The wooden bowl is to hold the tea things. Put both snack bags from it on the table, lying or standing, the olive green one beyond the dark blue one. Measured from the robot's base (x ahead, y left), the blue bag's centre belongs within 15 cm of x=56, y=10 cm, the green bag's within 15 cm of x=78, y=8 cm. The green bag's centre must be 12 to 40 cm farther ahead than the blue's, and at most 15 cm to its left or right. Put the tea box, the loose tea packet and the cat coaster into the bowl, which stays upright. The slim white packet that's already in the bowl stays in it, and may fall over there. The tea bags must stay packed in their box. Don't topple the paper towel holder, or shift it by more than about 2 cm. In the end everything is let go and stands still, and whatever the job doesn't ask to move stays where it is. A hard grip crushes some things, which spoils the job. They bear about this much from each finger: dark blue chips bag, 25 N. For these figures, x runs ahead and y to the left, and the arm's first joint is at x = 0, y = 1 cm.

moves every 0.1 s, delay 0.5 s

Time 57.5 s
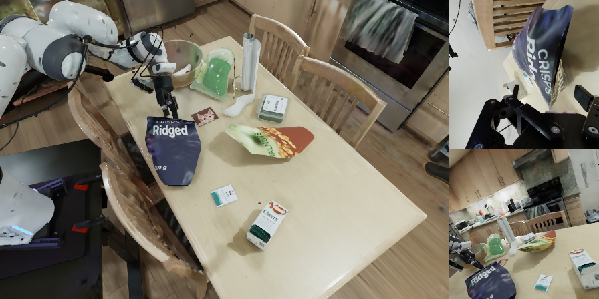C555 R447701432526548416521582554088e385599403

R493482522
R488474532500500502500
R492475536504497505500
R497479537507495508500
R509489528513492514500
R520497521519489518500
R530502516525485522500
R534503511528483525500
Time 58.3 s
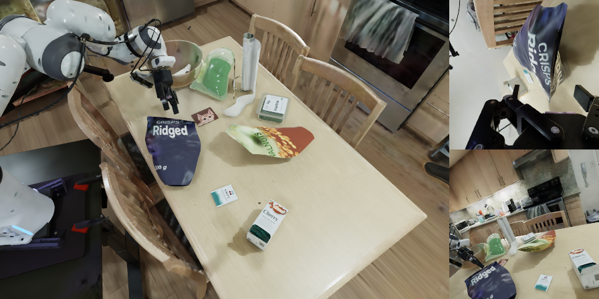C555 R447696438528549417522580555088e384600404

R533502507530482526500
R529501507530481526500
R526504508530480525500
R523507510530479524500
R518520510528480522500
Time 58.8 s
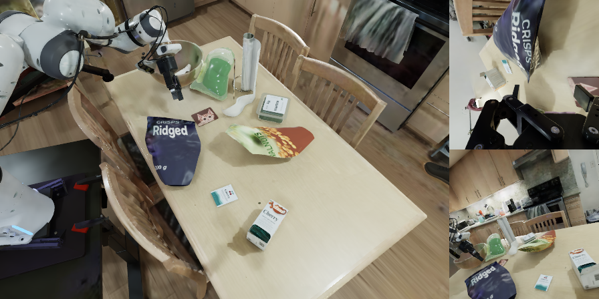C555 R455694451530568434502569572088e386596400

R514531510526482520500
R506544509521485516500
R501554511518488514500
R495553511513491510500
R493548511510494508500
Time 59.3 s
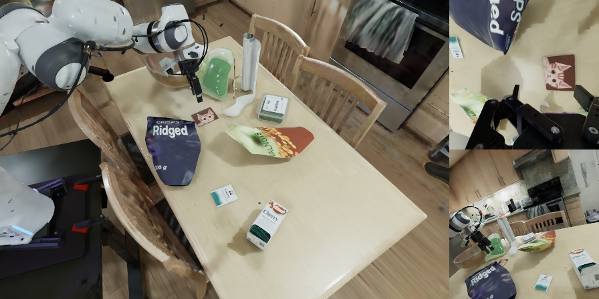C555 R472697456517594471467533589088e399588384

R494533511507496506500
R495521511506497504500
R497509511505498503500
R498501509504499503500
R498497507503499503500
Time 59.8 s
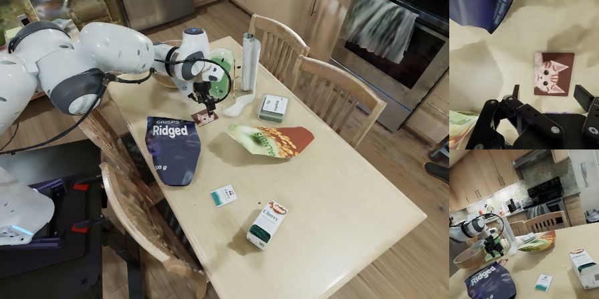C555 R477713456505600495450507587088e408594376

R497496507503499503500
R496497506503499503500
R496498505502499503500
R497499503
R498500501
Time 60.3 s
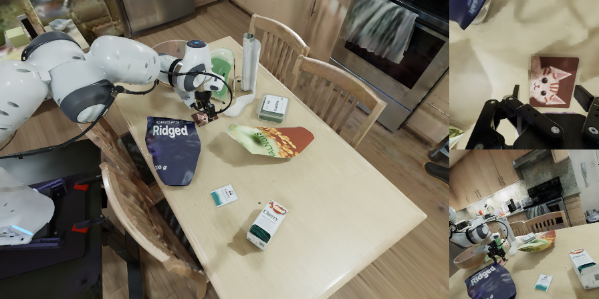C555 R477722457502600498448503586088e411600376

hold
hold
hold
hold
hold
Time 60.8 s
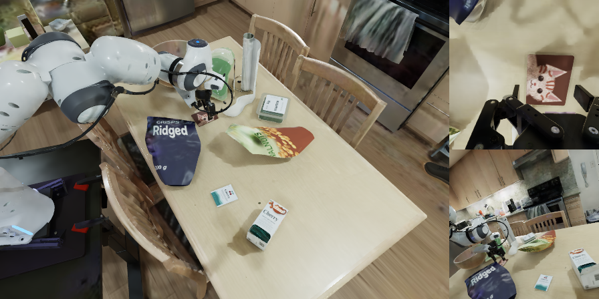C555 R476721459501600500448500585088e411600376

hold
hold
R499505501500501500500
R498510503500502499500
R498513504
R498514505500503499500
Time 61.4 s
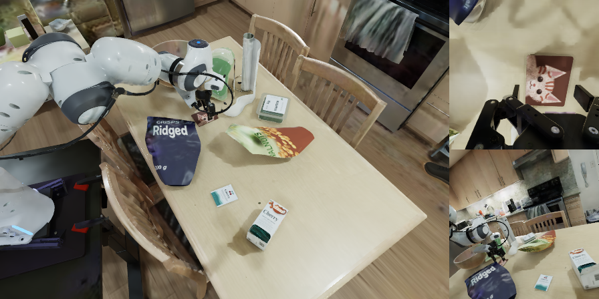C555 R476721459500600501448499585088e411601375

R500513506500504498500
R501510506501504498500
R503510506501504498500
R504510505501503497500
R504510505500503497500
R504508504500503497500
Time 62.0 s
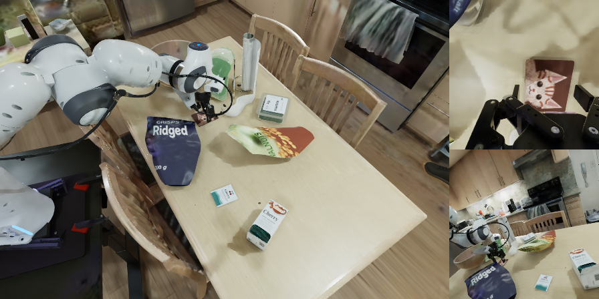C555 R475724459498600500448499585088e411602376

R504505504500503497500
R505503503500502497500
R505502503500502496500
R505502503500502496500
R504502502500502497500
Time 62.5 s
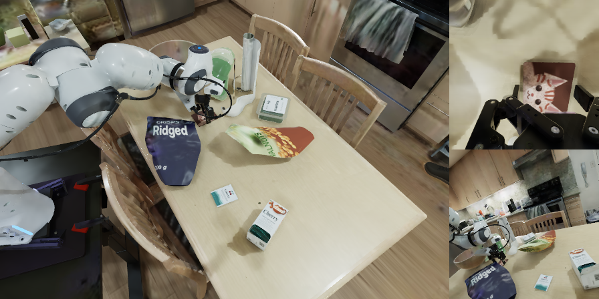C555 R474727459497600500449498586088e412605376

R502501501
hold
hold
hold
hold
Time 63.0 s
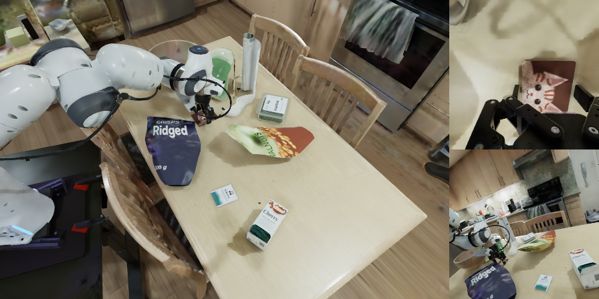C555 R475728460499600501450499586088e411605377

hold
hold
R500499499500500500484
R500499499500500500484
R500499499500500500487
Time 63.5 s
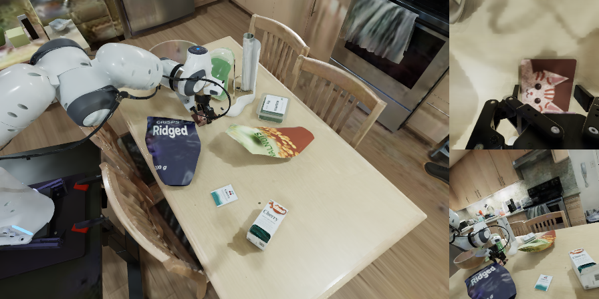C555 R475728460500600501451500587088e411606378

R499500499500500500494
R499500499500500500494
R499500499500500500494
hold
hold
hold
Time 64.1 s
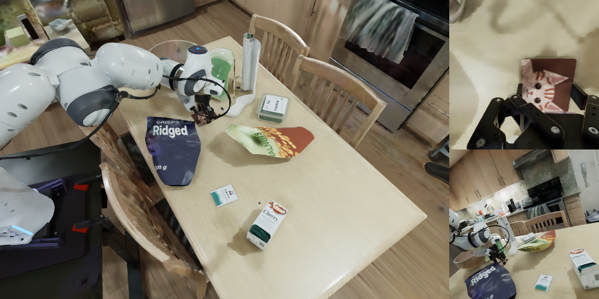C555 R475728460500600501451500587078e411605378

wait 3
R499493499500500500467
R499486499
R499470500
R498457500500498500490
R494437501500497501490
R490424501500495502490
R484413504500492502490
R480409506500488502490
R472418515500482501490
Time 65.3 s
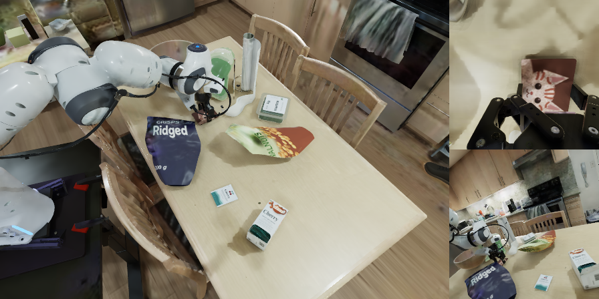C555 R476725461502600501451500587078e410603377

R466429524501477501490
R458451536502470500490
R453468545502466499490
R451484552502463498490
R452492557503461497490
